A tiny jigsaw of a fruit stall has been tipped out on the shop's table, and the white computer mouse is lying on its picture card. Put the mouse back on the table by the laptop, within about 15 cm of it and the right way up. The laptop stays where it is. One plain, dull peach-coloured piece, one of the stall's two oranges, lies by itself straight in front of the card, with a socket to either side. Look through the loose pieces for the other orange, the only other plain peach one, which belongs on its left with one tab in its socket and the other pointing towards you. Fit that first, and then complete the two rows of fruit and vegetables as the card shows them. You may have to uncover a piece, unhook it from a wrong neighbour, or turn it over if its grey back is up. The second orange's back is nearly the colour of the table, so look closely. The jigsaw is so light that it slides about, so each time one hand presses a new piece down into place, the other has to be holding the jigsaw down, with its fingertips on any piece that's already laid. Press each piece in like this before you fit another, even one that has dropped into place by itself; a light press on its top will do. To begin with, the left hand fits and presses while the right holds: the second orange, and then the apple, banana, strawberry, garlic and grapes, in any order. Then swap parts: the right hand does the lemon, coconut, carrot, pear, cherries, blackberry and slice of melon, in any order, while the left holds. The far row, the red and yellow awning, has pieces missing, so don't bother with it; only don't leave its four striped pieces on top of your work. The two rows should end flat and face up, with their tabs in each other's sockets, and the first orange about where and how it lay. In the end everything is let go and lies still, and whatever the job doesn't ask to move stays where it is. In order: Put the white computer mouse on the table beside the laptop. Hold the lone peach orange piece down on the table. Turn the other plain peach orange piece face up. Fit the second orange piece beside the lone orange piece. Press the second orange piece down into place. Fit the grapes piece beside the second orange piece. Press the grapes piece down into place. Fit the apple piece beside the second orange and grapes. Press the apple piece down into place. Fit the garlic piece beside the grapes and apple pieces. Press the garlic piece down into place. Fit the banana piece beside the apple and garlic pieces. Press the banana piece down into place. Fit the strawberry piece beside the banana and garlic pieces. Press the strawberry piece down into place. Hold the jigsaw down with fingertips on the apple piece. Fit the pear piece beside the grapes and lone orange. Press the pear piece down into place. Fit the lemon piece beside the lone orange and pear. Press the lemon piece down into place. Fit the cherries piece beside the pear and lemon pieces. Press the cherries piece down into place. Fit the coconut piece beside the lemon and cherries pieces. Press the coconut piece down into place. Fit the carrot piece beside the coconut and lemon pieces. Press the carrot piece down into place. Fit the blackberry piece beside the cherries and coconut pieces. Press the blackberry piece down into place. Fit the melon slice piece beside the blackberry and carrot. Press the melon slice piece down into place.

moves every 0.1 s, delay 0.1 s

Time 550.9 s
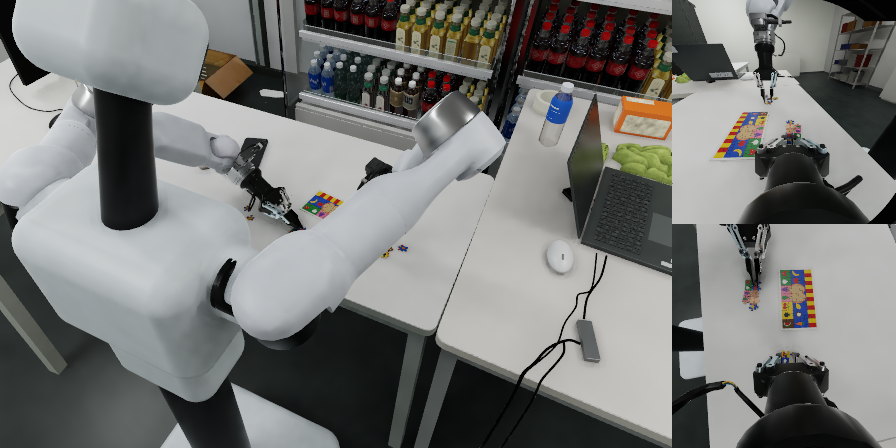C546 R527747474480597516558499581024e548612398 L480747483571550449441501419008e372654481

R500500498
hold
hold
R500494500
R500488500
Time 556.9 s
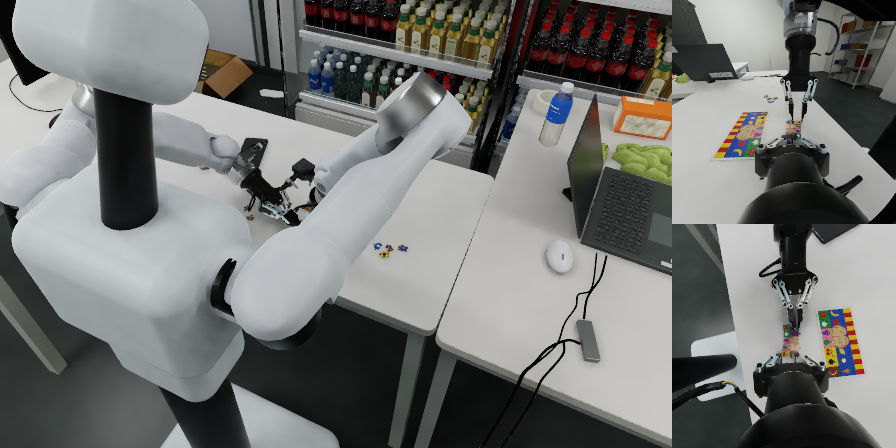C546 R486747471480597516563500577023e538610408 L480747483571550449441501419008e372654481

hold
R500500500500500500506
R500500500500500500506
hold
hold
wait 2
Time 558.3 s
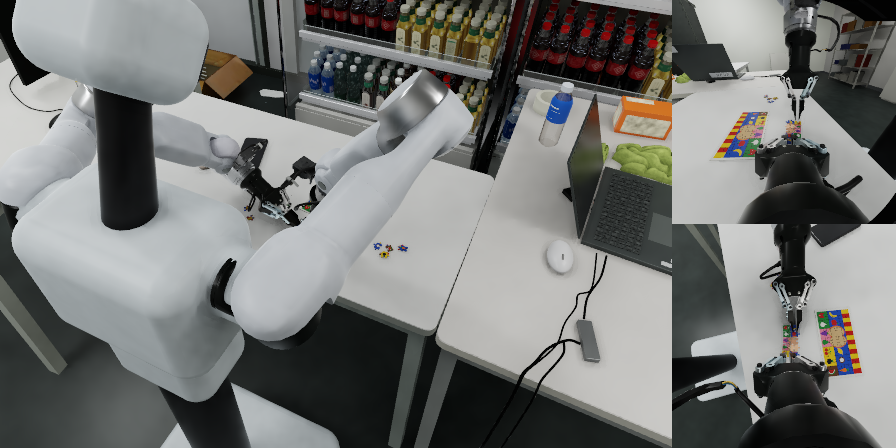C546 R486745471480597517563500578006e538608407 L480747483571550449441501419008e372654481

R499504498
R500504499
R500505499
R500505499
R500504498
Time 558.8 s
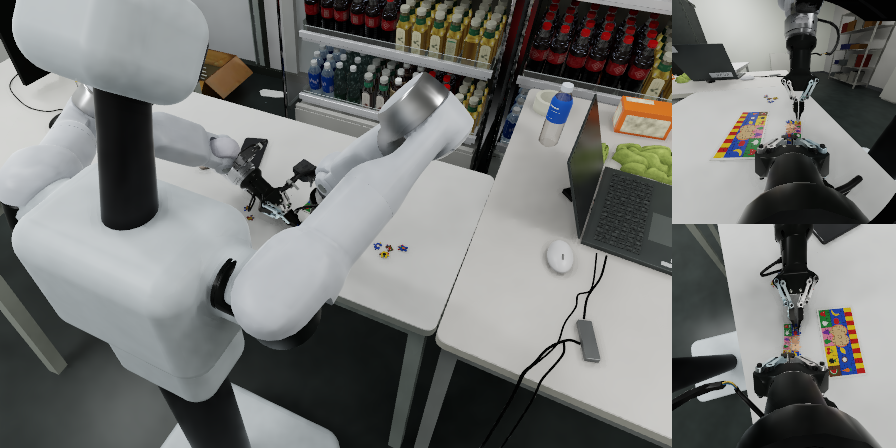C546 R486747470480596517563500578003e538610408 L480747483571550449441501419008e372654481

R500503498
R500502499
R499502499
R499502498
R500501498
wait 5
R499495503501500500500
R500489508502500500500
R512487507501505497519
R524487505501510493519
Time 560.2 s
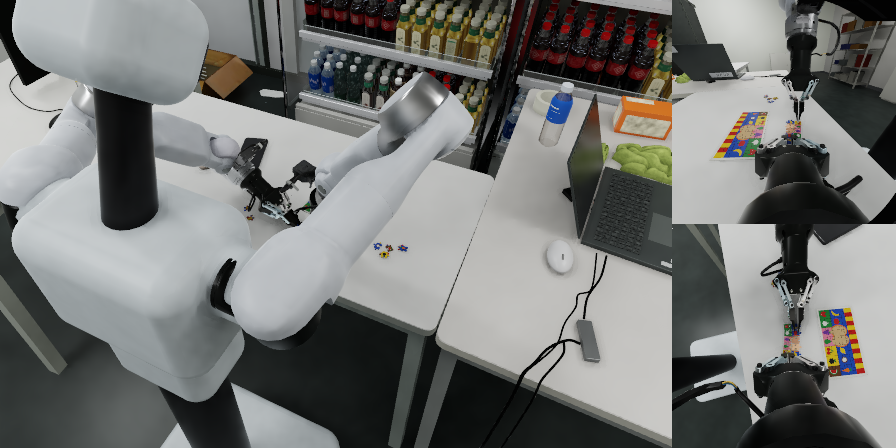C546 R487746471481597517564499577005e539609407 L480747483571550449441501419008e372654481

R530490501501510493514
R532492498500508495500
R533495499500507495500
R518496502499525501500e503496494
R504497502498544508500e507503495
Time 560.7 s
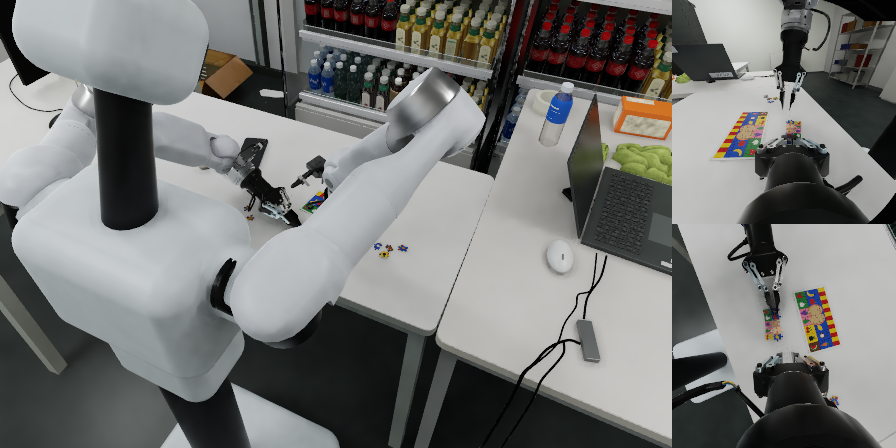C546 R501743470494598519578493562021e541606403 L480747483571550449441501419008e372654481

R500497501497548510500
R498497502498548510500
R498497504498548510500
R497497503498548510500
R513496502500531503500e532537478
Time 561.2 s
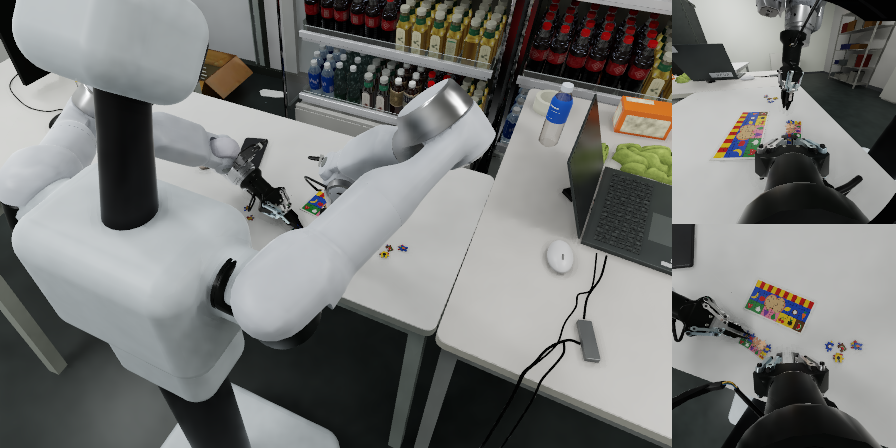C546 R503743470495598519597509477021e546610400 L480747483571550449441501419008e372654481

R524497499501514499500e527528477
R527496501501507497500
R528496501501507497500
R529497502502507496500e516519482
R529498501502507496500e518525479
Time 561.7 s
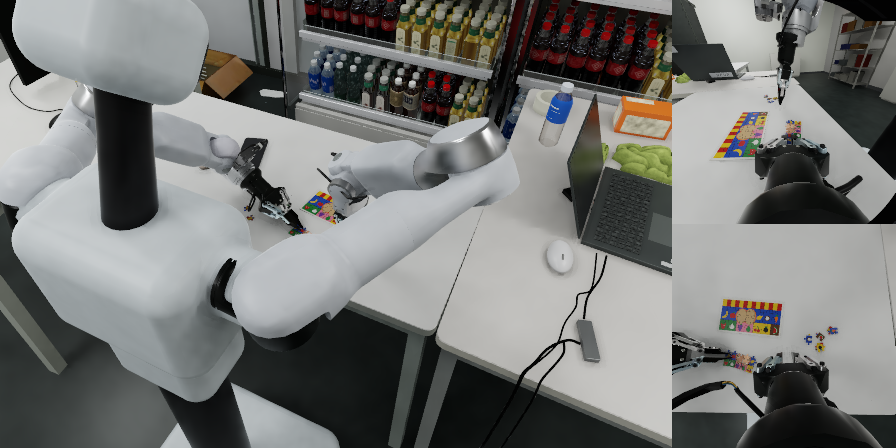C546 R516743468504598520588506454021e556620392 L480747483571550449441501419008e372654481

R517499501502506498500
R514497503502505497500
R513497503502506497500e507517492
R512498502502505497500e508522490
R507500502501504499500
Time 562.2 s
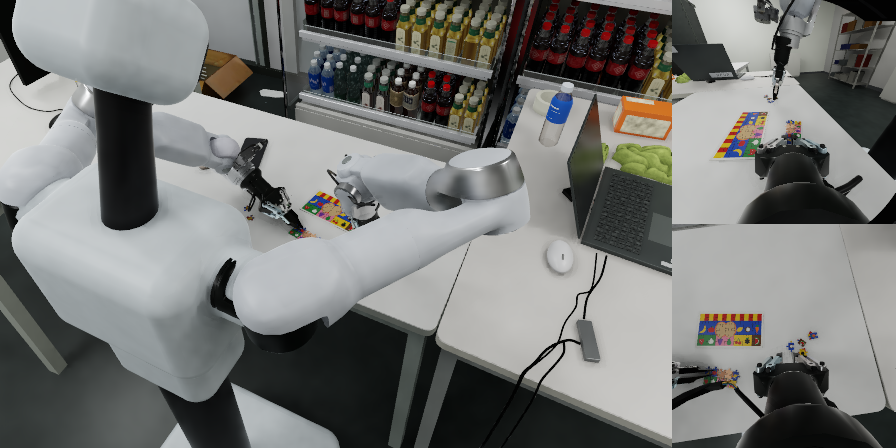C546 R526744467513597520583501445021e561629386 L480747483571550449441501419008e372654481

R505498503501504499500
R507498504501503499500e504514494
R507500503e505518491
R505500503
R502499504
